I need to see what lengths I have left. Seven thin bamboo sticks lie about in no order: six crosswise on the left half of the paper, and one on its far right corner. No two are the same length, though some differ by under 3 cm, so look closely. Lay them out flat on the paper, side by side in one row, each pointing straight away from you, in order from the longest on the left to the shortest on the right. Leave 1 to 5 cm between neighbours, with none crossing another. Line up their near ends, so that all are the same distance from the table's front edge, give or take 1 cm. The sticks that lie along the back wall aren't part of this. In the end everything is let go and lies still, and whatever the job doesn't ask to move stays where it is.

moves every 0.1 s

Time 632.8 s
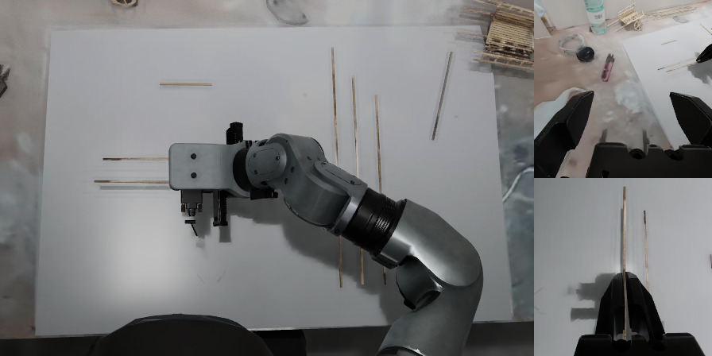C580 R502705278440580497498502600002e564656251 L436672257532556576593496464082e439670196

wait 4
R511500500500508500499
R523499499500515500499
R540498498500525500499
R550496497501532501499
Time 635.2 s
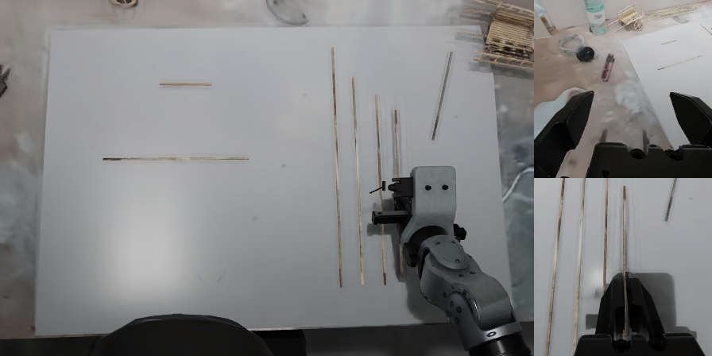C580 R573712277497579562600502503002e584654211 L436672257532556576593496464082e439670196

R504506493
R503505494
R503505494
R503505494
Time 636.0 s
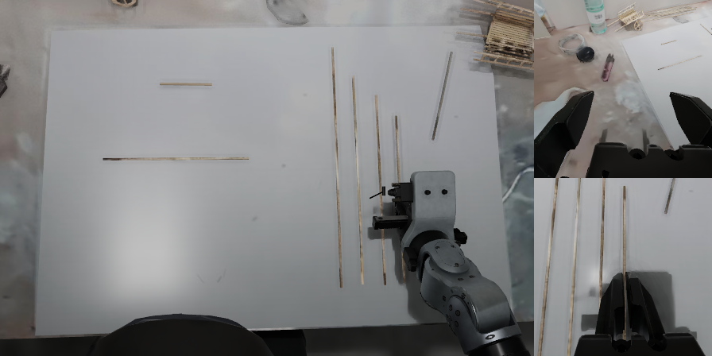C580 R574713276497580561600501503002e584654210 L436672257532556576593496464082e439670196

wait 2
R500500498
R500500497
R500500498
R499500500
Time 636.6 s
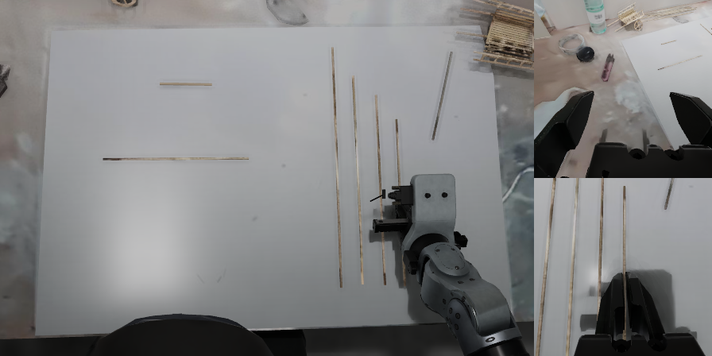C580 R574714275498580560600500503002e584653209 L436672257532556576593496464082e439670196

R500501501
R499502501
R499501501500500501514
R499501500500500501510
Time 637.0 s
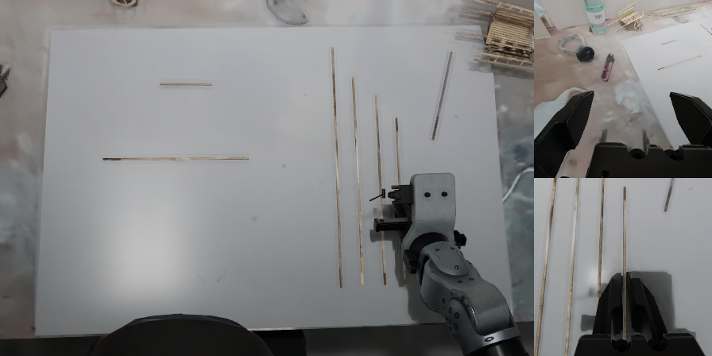C580 R574714275498579561600500504009e584654210 L436672257532556576593496464082e439670196

R499501499499501501506
hold
hold
hold
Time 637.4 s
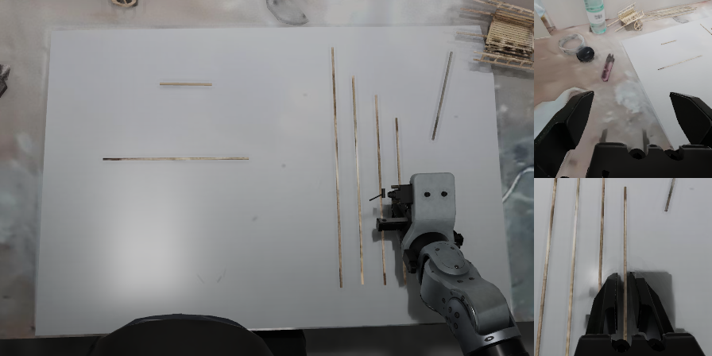C580 R574714275497580561600500504012e584653210 L436672257532556576593496464082e439670196

R499498499
R500494499
R498483500500499500500
R497472502
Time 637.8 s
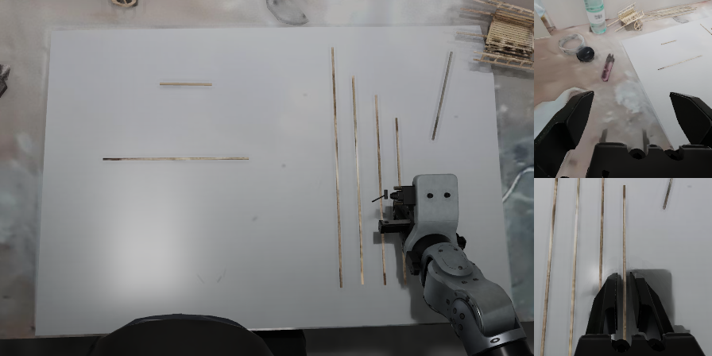C580 R574711274497581559600501503012e584652210 L436672257532556576593496464082e439670196

R476469507502486500500
R455472509501474501500
R440484511501465501500
R435496507500462500500
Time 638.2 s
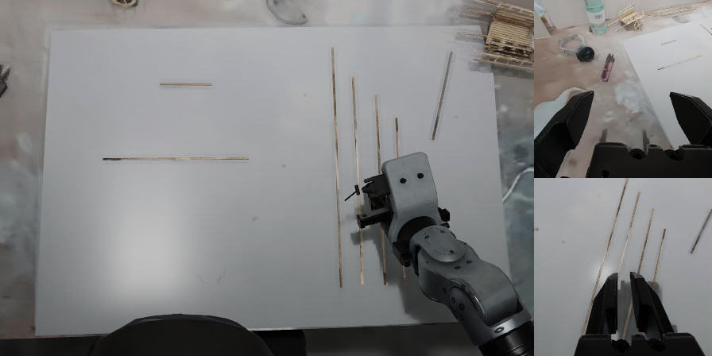C580 R559702279478579558594501533012e585648216 L436672257532556576593496464082e439670196

R437505505499461499504
R437507503498460498500
R439509502498460497500
R442509503498461496500
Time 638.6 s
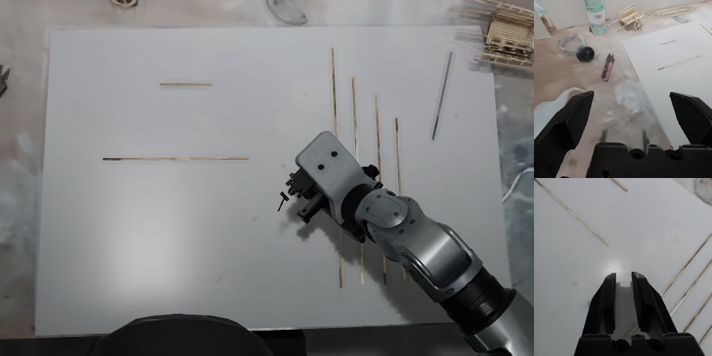C580 R534702282452578541567502574015e581653231 L436672257532556576593496464082e439670196

R443510504499461496500
R443510505499461496500
R444509507500462497505
R444507509501462497505
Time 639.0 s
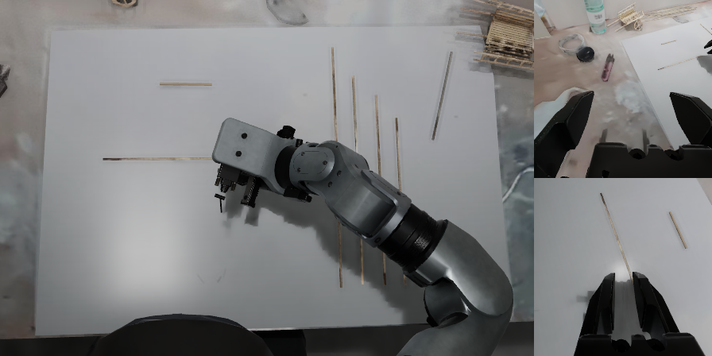C580 R511703285439578513525503597019e569656247 L436672257532556576593496464082e439670196

R457506509501469497500
R468505508502476497500
R486503507502487498500
R495500505502494499500
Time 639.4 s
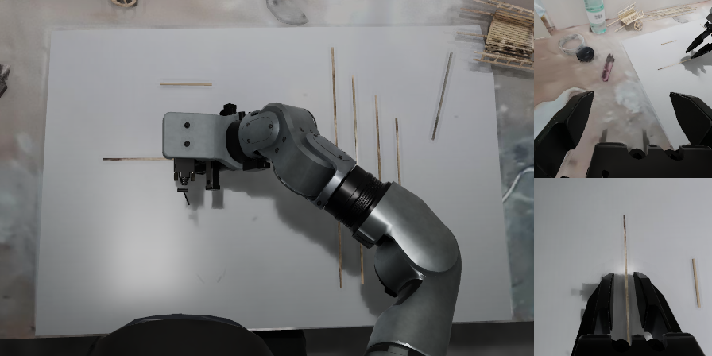C580 R500706286439579497499504600020e558656255 L436672257532556576593496464082e439670196

R500497504502498500500
R497495504503498500500
R497495504503498500500
R497495504503499500500
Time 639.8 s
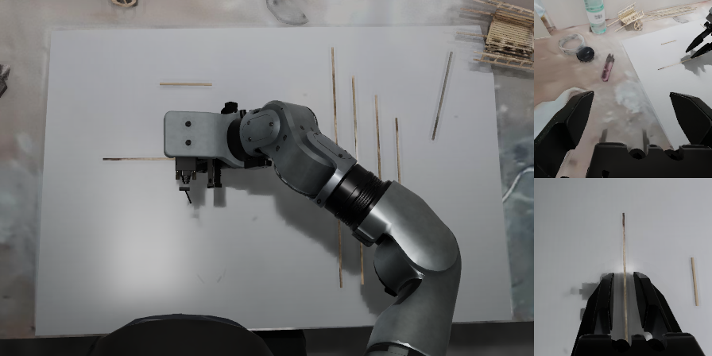C580 R500706287440580497498503600020e558656255 L436672257532556576593496464082e439670196

R497496502
R498497501
R499498501
hold
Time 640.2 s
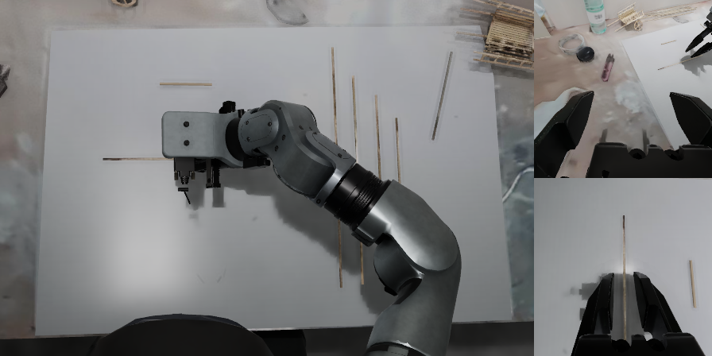C580 R500705287439580497497502600020e557656255 L436672257532556576593496464082e439670196

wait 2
R500506501
R500513501
R500520501
R502524501
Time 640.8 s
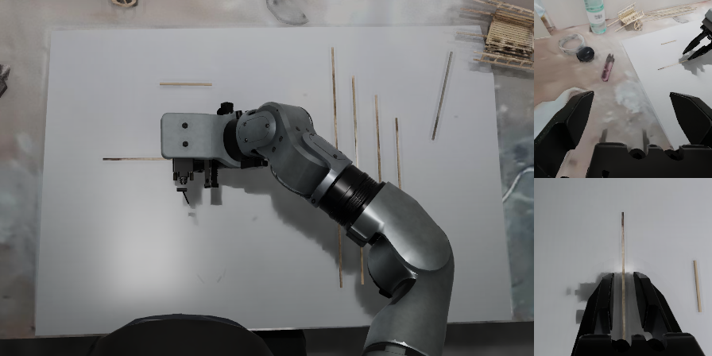C580 R499709287439579497497502600020e556657255 L436672257532556576593496464082e439670196

R502522501
R503518501
R502515500
R502513499
